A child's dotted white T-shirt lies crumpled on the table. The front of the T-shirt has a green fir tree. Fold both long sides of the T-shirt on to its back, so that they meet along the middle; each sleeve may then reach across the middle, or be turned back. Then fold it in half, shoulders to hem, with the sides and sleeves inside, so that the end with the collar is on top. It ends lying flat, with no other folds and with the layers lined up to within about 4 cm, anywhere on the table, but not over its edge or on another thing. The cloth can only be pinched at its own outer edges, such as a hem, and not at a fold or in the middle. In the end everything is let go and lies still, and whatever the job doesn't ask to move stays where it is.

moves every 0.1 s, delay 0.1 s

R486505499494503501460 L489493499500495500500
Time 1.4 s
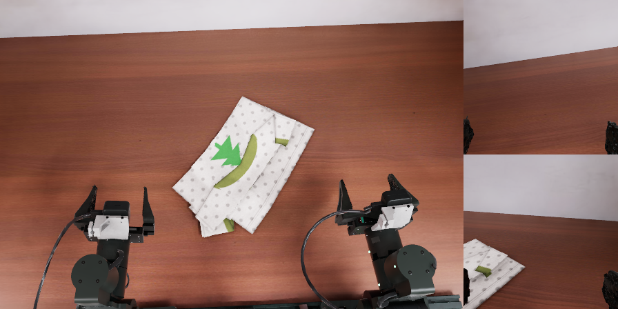C568 R563676308489507599599498511088 L443680305499509600598518500088

R472510498489506502460 L479485499500490500500
R482508499489509502467 L481484499500491500500
R495500502492520503485 L482481497502492500500
R492494503494523506493 L480482496504491500500
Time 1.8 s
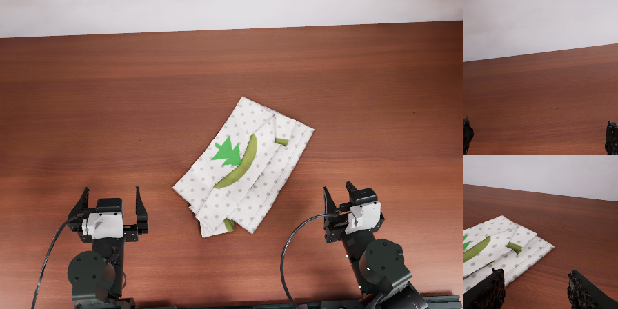C568 R550683307484520597599498517035 L437680305490512599598518508088

R481498501492521506500 L479483496504490501500
R483500502492523507500 L480483495504491501500
R480496503494524510500 L479483494504490501500
R475496502494522511500 L479483494504490501500
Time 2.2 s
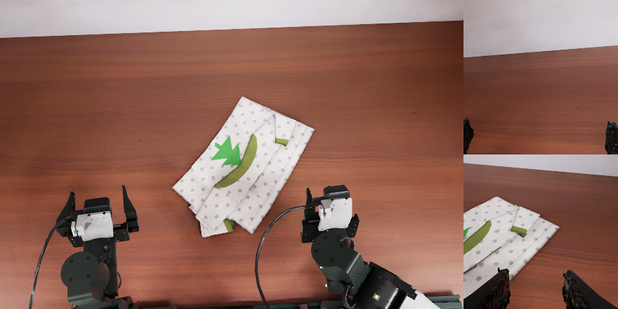C568 R538688305499539592600494504034 L429680304477513596596518521088

R469496502494521513500 L480483493504490501500
R464495503495520516500 L479483492504490501500
R460496503496518517500 L478483492504490501500
R458499502495517517500 L479483491504490501500
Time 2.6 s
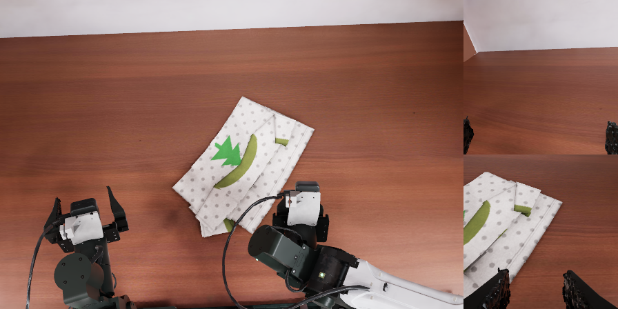C568 R529691304511551585599493491034 L422680302467513593593518531088

R456501502494517516500 L481483491504490501500
R454503501493516516500 L482483491504491502500
R452507499492515516500 L488483493504494502500
R451510498491514515500 L494483496504497502500
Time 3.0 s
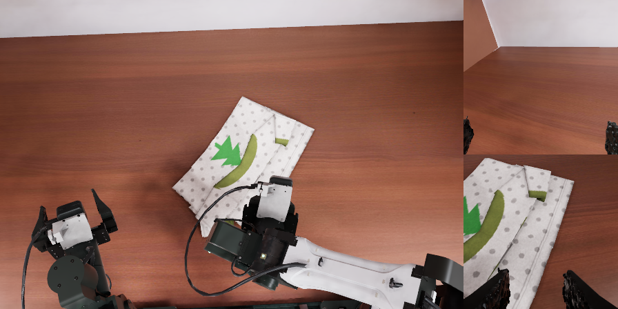C568 R516693304520560577597497477034 L416680299457513589590518540088

R452511497490513513500 L499483498504499502500
R452513497489513511500 L500483499504500502500
R452513496488512511500 L500483499504500502500
R452514496488512510500 L500483499504500502500
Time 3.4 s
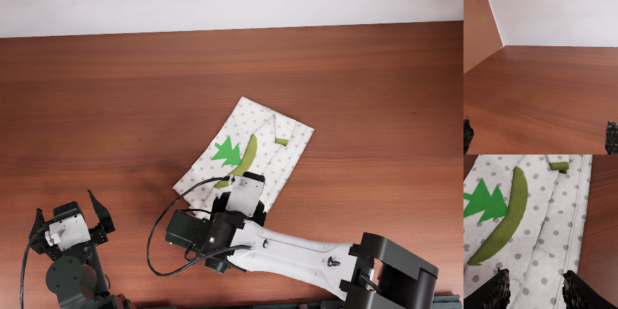C568 R502697304524571566594500466034 L416680299457513589589518541088

R456514494488511509500 L500484499503500502500
R460514494490510508500 L500489499
R466513494491509507500 L500494499
R471511495493507505500
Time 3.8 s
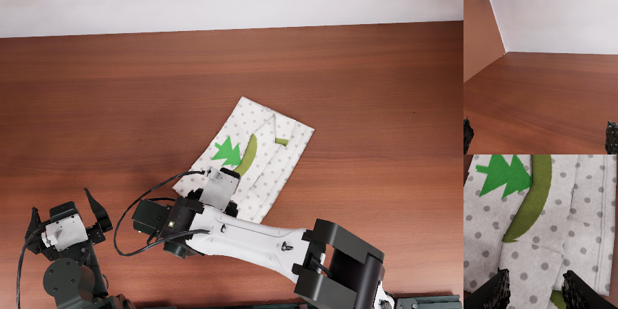C568 R490700303526580554590500457034 L416676299456510589589518542088

R476509496494506504500
R482507497496504503500
R484506497497504503500
R487506497498503502500
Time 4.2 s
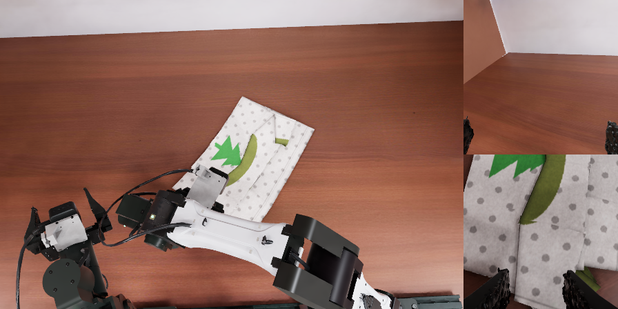C568 R485702302526584547588500453034 L416676299456509589589518542088

R486506498498503502500
R487507498498503501500
R487506498498503501500
R488507498498503501500
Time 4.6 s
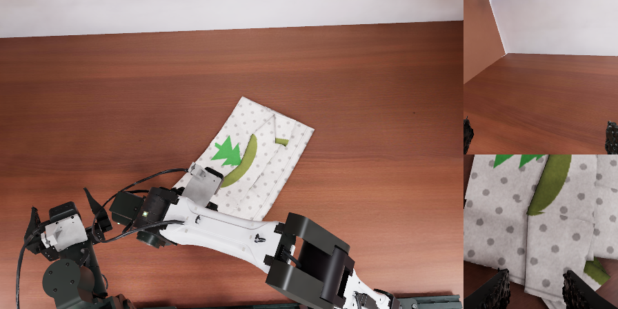C568 R482702302525586544587500451034 L416676299456509590589518541088

R491505499
R493505499
R495504499
R496504500
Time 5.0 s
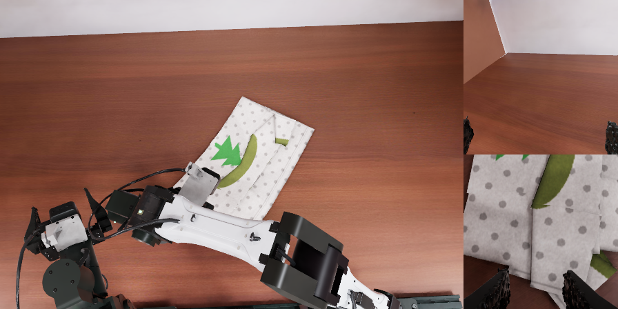C568 R480703302525587542587500450034 L416676299456509590589518541088

R496504500
R496504500
R497503500
hold
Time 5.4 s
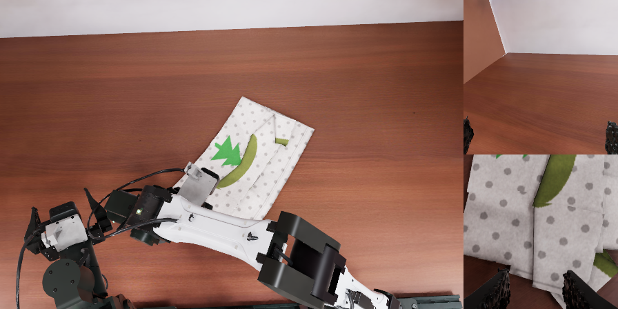C568 R480704302526587542586499449034 L416676299456509590589518541088

hold
hold
hold
hold
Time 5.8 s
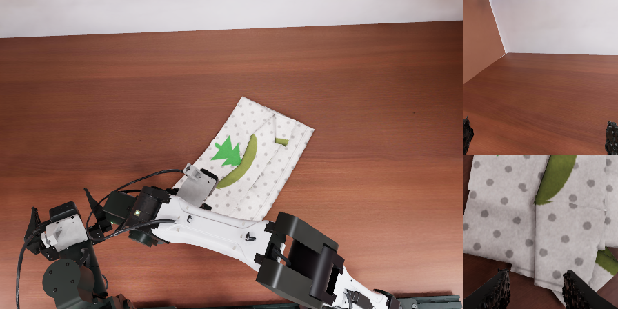C568 R479704302525587542586500449034 L416676299456509590589518541088

hold
R506505509
R510509516501500499500
R514511517
R517515514499500496500
R515517511499500496500
R512516507499499497500
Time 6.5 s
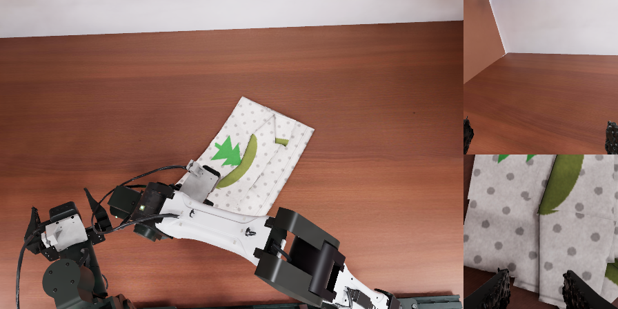C568 R480707305524587543585502448034 L416676299456509590589518541088

R511517504498499496500
R512517504498500496500
R511517504498500496500
R511516504499500497500
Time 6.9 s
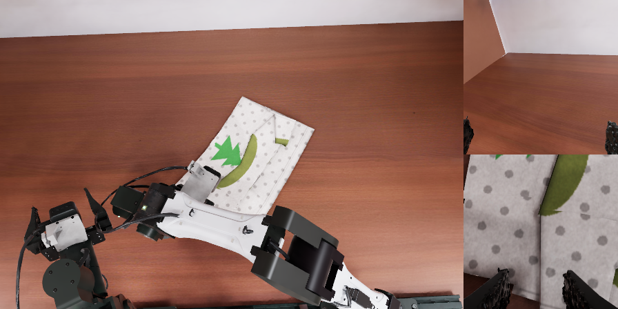C568 R480710306525587543586501448034 L416676299456509590589518541088

R511516503499500497500
R512515503499500497500
R511512503498500496500
R511509503498500496500
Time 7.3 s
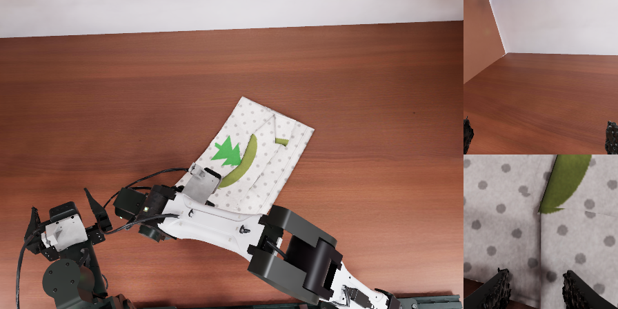C568 R480713306525587543586502448034 L416676299456509590589518541088

R510507504499500497500
R509505504
R509505504
R510505504
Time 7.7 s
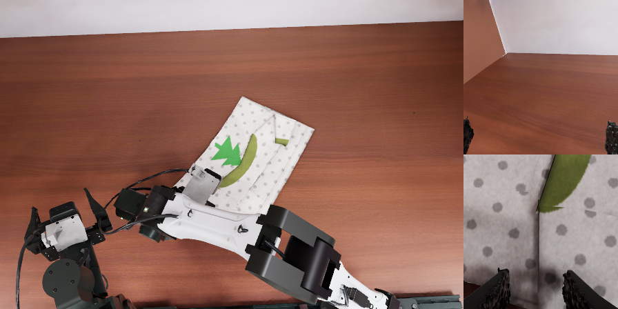C568 R481714306526587543586500448034 L416676299456509590589518541088

R508503503
R505502502
R502500501
hold
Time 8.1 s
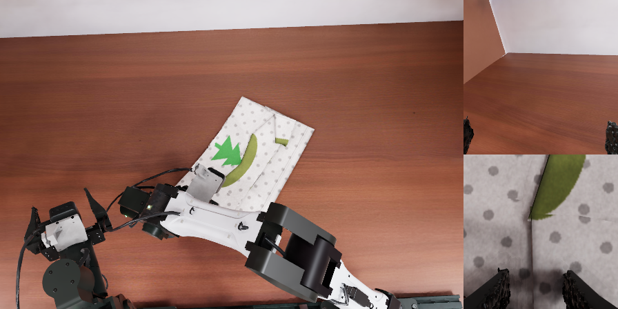C568 R483715306527586543586498448034 L416676299456509590589518541088

hold
hold
hold
hold
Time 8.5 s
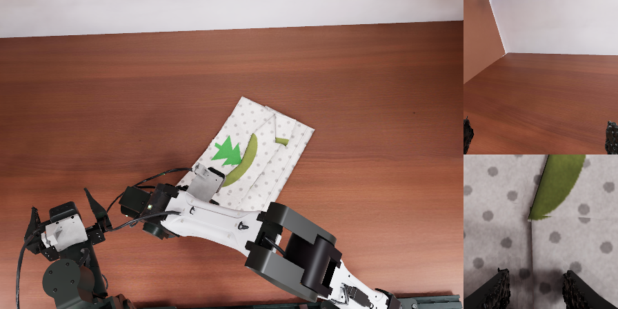C568 R483715307528586543586498449034 L416676299456509590589518541088

hold
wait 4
R500499499500500501466
R500499499500500501466
R500499499499500500489
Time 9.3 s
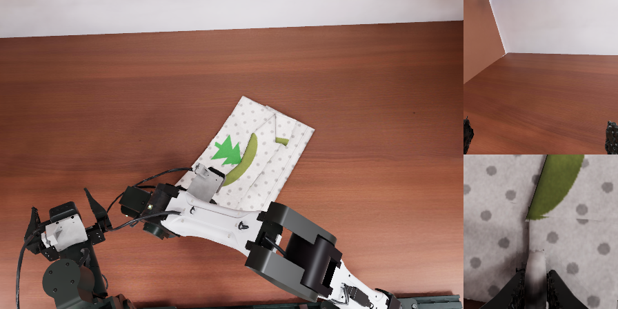C568 R483715307528586543586498448012 L416676299456509590589518541088

R499498499499500500489
R498498500500500501489
R497498500
R498498500
R499498499
R498498500
R498498500
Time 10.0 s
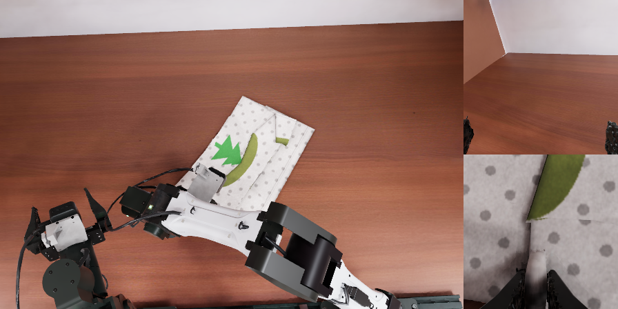C568 R483715307527586543586498448012 L416676299456509590589518541088

R498498500
R498498500
R498498500
R498499500
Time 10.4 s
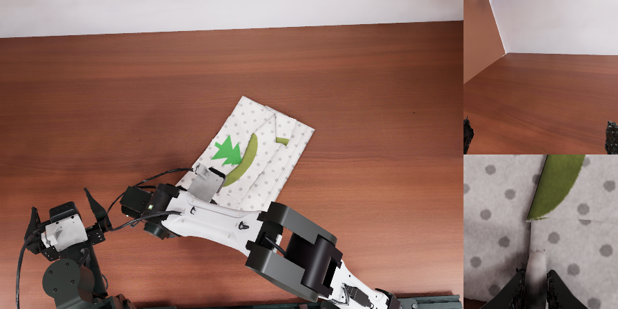C568 R483715306527586543586498448012 L416676299456509590589518541088

R498499500
hold
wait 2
R505476500503501505490
R512453500505503509490
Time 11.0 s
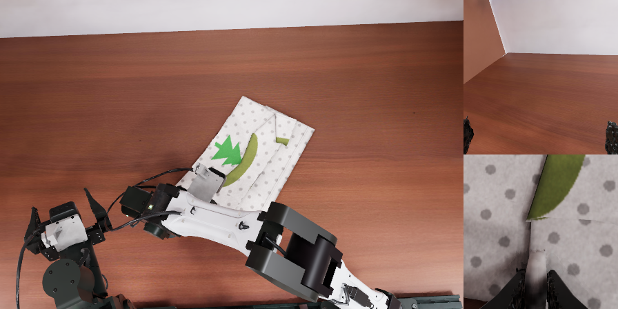C568 R483714306526586543586499448012 L416676299456509590589518541088

R523436499507506512490
R530435500508509513490
R541445499507513511490
R545452499506515509490
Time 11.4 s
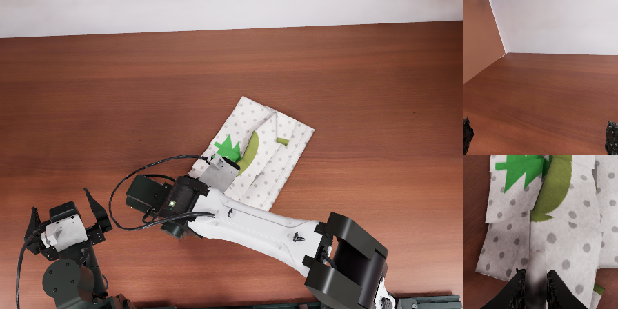C568 R488689306512586549581520445012 L416676299456509590589518541088

R547454499507516509490
R546452500508516510490
R546452500509517510490
R546452501509517510490
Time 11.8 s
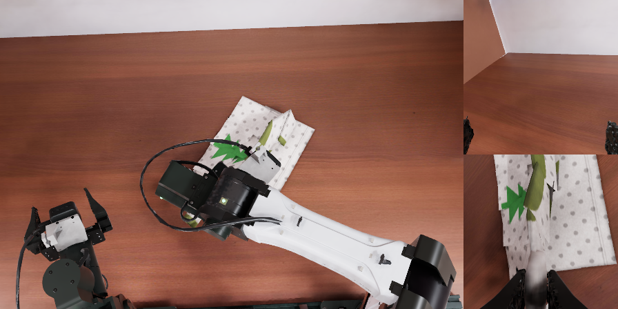C568 R502669305507584553568535436012 L416676299456509590589518541088

R545453502509517510490
R544451503510517510490
R544448505511515511490
R545446506512513512490
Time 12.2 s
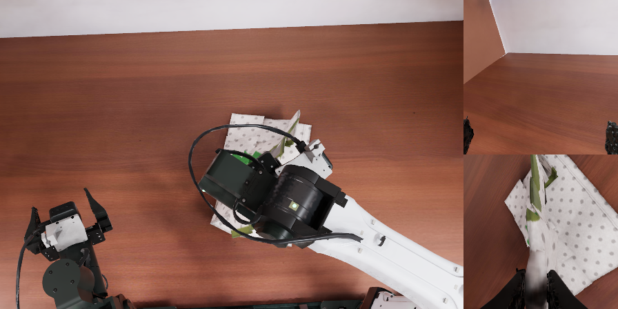C568 R517653304505581559553548430012 L416676299456509590589518541088

R548447505511512512490
R549448504510510511490
R548450503509509511490
R546453502508507510490
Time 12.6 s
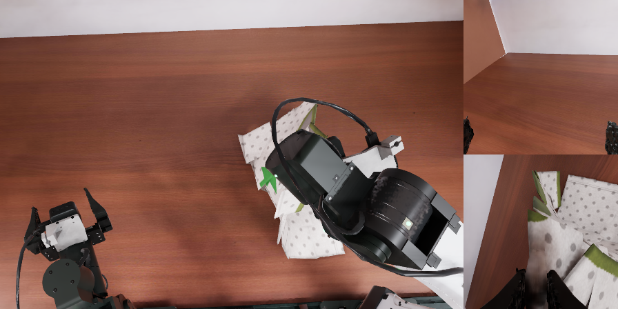C568 R534633305500573568533565431012 L416676299456509590589518541088

R544454501507506509490
R542455501507505509490
R540456501508504509490
R539457501508503510490
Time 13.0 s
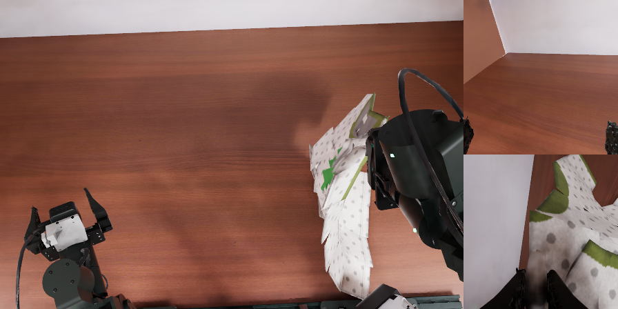C568 R552615304499563577513577437012 L416676299456509590589518541088

R538459501509502511490
R536461502510500512490
R534465502512497513490
R531468505514494514490
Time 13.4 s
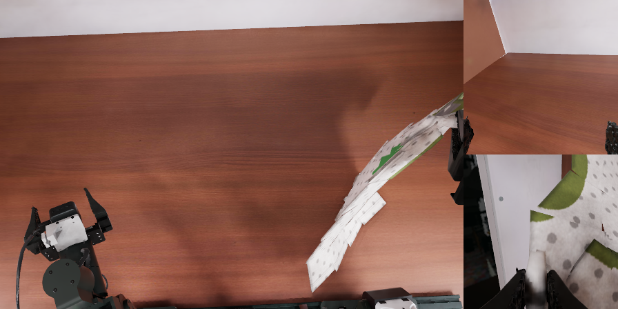C568 R572599301507550586491586450012 L416676299456509590589518541088

R529469510516491515490
R529467514518489516490
R532465516519488516490
R535464514520489517490
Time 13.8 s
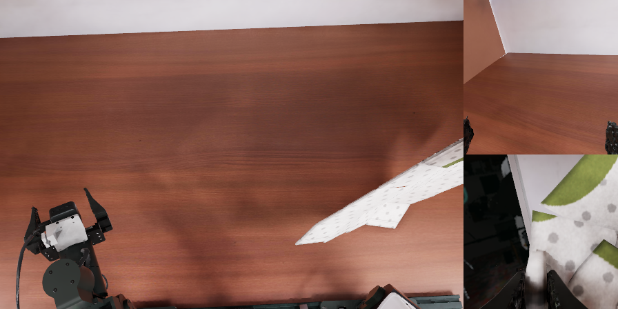C568 R588589301510536593476591468012 L416676299456509590589518541088

R527470511517490515490
R518477508514491513490
R507487507508492510490
R500492504505494507490
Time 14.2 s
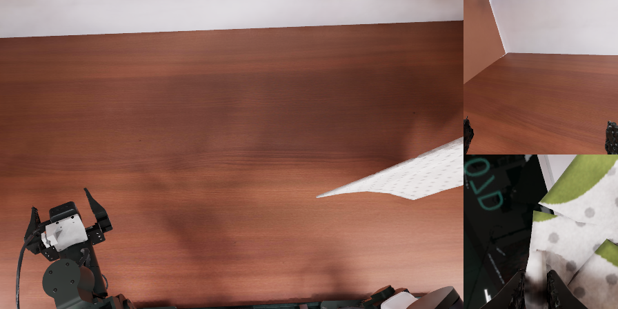C568 R598581303504522597468592480012 L416676299456509590589518541088

R500497504502495506490
R504501504501497505490
R505502505501497505490
R506503505500498505490
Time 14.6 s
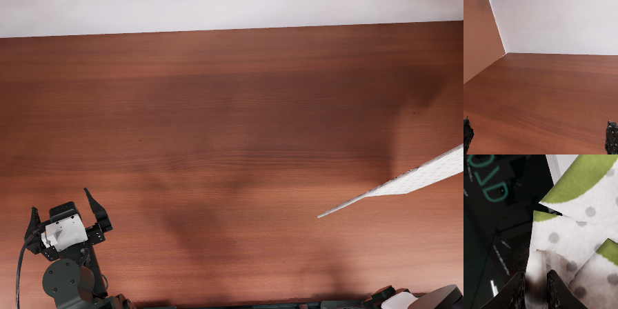C568 R596579303501520598467593481012 L416676299456509590589518541088

R506505504499498505490
R507505504499499504490
R504502502
hold
